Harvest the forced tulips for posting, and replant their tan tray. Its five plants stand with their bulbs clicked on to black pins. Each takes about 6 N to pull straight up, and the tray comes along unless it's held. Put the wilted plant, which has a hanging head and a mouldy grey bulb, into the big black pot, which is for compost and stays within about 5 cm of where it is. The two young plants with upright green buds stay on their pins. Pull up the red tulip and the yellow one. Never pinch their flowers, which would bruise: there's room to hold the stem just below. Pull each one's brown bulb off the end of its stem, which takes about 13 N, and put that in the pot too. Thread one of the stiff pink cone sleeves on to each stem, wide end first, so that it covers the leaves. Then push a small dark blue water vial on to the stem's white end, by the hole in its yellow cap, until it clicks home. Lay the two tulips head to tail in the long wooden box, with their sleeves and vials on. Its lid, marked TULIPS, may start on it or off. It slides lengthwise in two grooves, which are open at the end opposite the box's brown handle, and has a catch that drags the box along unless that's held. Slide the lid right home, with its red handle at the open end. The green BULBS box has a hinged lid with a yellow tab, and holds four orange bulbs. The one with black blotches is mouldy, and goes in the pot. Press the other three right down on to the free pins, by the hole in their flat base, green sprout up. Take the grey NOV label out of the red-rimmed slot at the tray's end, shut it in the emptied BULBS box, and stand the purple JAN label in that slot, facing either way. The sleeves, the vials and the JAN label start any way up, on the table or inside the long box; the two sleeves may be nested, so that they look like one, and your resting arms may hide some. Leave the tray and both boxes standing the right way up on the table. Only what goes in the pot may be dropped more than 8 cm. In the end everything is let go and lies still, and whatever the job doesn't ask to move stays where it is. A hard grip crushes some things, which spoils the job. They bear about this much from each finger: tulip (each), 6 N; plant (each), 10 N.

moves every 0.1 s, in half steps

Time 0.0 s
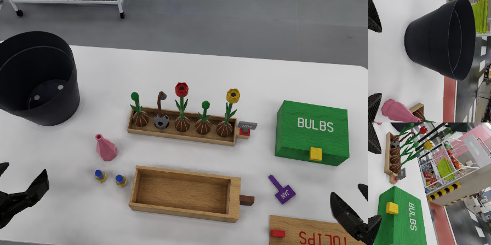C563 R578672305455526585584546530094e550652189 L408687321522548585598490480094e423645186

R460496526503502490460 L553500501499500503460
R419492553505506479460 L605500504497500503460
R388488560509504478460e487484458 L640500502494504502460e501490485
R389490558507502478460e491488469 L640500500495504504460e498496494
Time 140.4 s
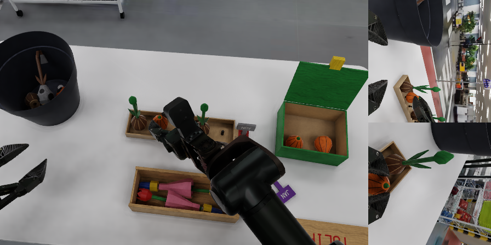C563 R479698354450557566578497562029e559649243 L414681324558524577580500440059e386633195

R503520497e513494508
R505522496
R506520498
R504510501
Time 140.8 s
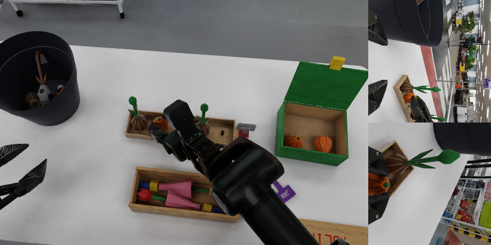C563 R479700353450557565578497562029e560648244 L414681324558524577580500440059e386633195

R504510499
R506510498
R506510498
R506508498
R506508498
R504508499
R504508499
R504508499
R504508499
R506508498
R506508498
R506506498
R502502499499500498515
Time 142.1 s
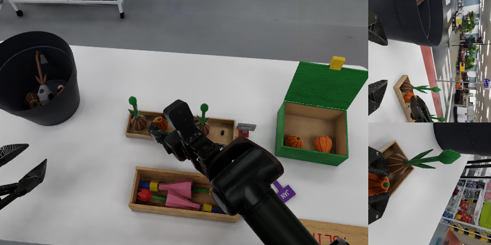C563 R479700353450557565578497562030e560648244 L414681324558524577580500440059e386633195

R500498500499500498515
R499494503500500500512
R495488504501500502505
R493470505
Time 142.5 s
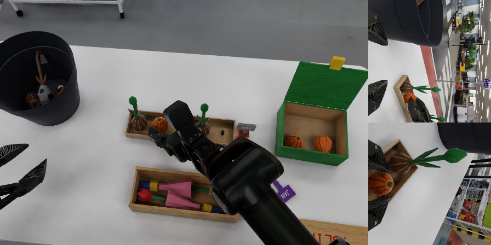C563 R480702353451559564578497562043e560648244 L414681324558524577580500440059e386633195

R493452505
R492430507506500504500
R496424506
R508404480500486494500e540474529
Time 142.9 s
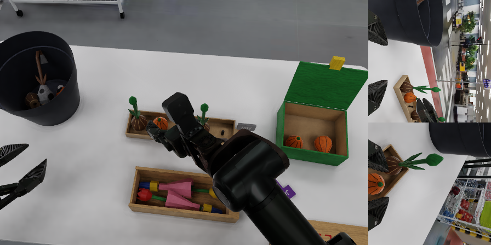C563 R480693352451559564578497562043e561648245 L414681324558524577580500440059e386633195

R522386459499474484500e559458543
R534376458501468478507
R536382451500464477507
R568410464500454470505
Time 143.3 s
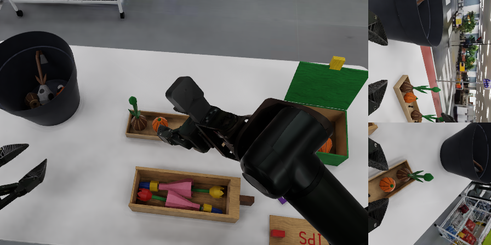C563 R488671340448571547557488581049e576633256 L414681324558524577580500440059e386633195

R590442473498446463500
R616486494496448457500
R617510502496446459500
R626532503494446458500
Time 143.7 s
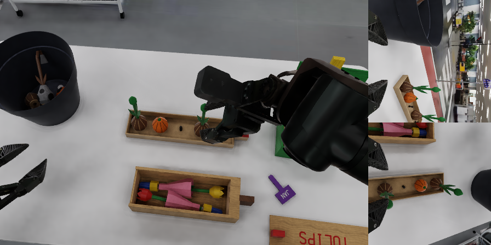C563 R511670337456587523516482597049e594607264 L414681324558524577580500440059e386633195

R624536504494446458500
R621536502494448458500
R621534502492448458500
R617534502493448460500
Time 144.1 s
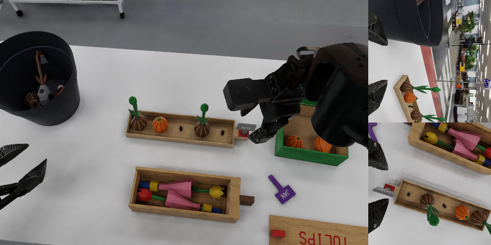C563 R537678338479598505473489596049e597596266 L414681324558524577580500440059e386633195

R618534504493448460500e493494509
R614534500491446461500e488502513
R611534502491448461500
R611534502491448461500
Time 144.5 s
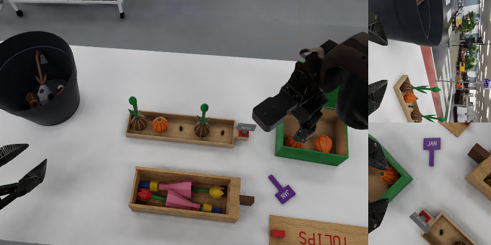C563 R562686338509600497438508578049e595595268 L414681324558524577580500440059e386633195

R611532504491446461500
R613532503491446461500
R611532504491446461500
R559518501495470479500e489512506
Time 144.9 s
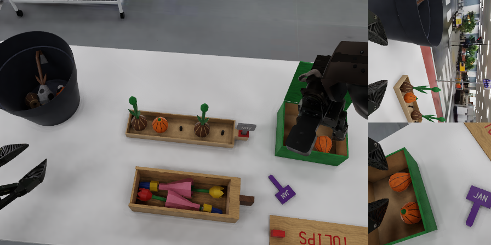C563 R586692339537593499420532550049e592594271 L414681324558524577580500440059e386633195

R510504499498492494500e497512499
R487498500
R491498499
R492498501
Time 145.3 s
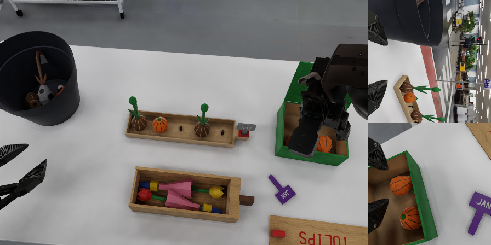C563 R587692339538592499420534549049e592595271 L414681324558524577580500440059e386633195

R492498501
R494500500
R494500500
R496500499
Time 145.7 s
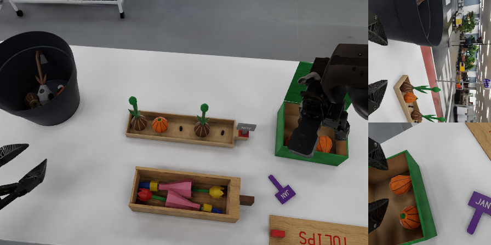C563 R586692339538593500419533549049e592595271 L414681324558524577580500440059e386633195

hold
hold
hold
R507522502496502499500
R513542502491504499500
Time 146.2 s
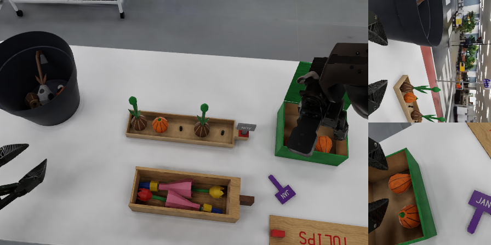C563 R586695339538593498419534548049e590596272 L414681324558524577580500440059e386633195

R516538499493504498500
R516530497
R514528497
R513528495
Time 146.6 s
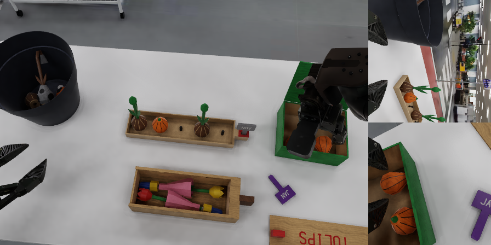C563 R589701339538592495420535549049e586600274 L414681324558524577580500440059e386633195

R512522498
R510516499
R510514499
R508514497
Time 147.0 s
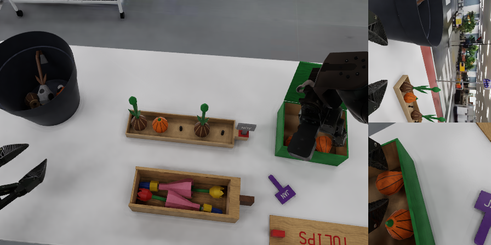C563 R590704339538592495420535549049e585601275 L414681324558524577580500440059e386633195

R509514497
R508514499
R508510499
R506506498
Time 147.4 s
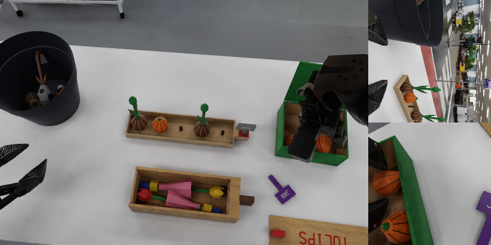C563 R591706339538592495420535549049e584602275 L414681324558524577580500440059e386633195

R504502499
hold
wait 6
R502500499499500498460
R500500500499500498460
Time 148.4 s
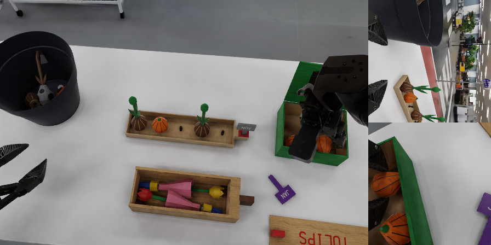C563 R591706338539592495420536549044e584602275 L414681324558524577580500440059e386633195

R498500501500500500460
R500500500500500500460
R500500500500500500460
R500478513 L534462505496500499493
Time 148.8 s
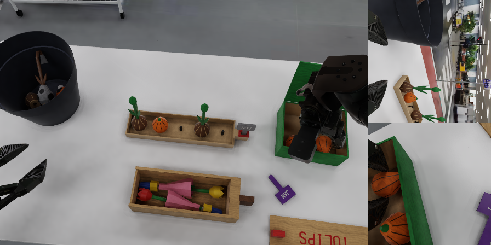C563 R591706338539592495420536548044e583602275 L415680324558525578580499440058e386632194

R502456525 L567422509491500499493
R503436539 L585394508493502498495
R502428542 L587396506490500497500
R491420541503506508490 L587398506490500497500
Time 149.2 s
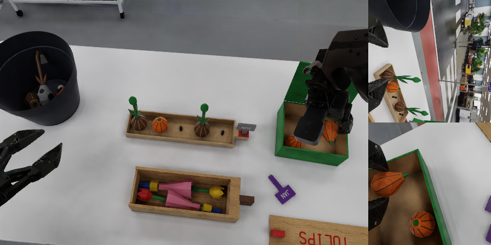C563 R592696344539592494420537548044e581598278 L428665326557530576581493442053e382628192

R478416541505512515490 L587396506493502498500
R451430523509528533490 L585396508493502498500
R423448503513542550490 L586394510493502498500e491530577
R421456491515544554490e587504438 L594404514491500499500e498544611
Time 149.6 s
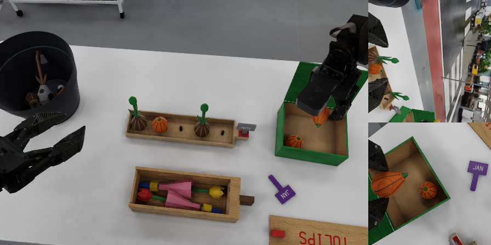C563 R579681349510599496428510569044e588593274 L448644328557537573582485444053e379630206

R420458488513542555490 L601412518491500499500
R414456490513542557490 L618434516491502499500
R418456490513544555490 L624454516490502497500
R418456488512544553490 L630478514486502496500
